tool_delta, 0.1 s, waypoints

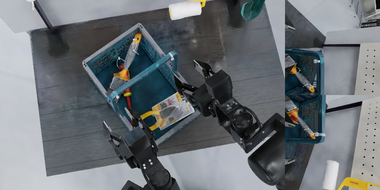R 112 914 253, -51 46 72, 82 0 58, 54. L -59 913 134, -50 45 74, 82 -1 57, 54. Camera 1133, 0 98 21, 100 0 0

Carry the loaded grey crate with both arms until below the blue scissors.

R504498503501499500499 L500512499503499500499
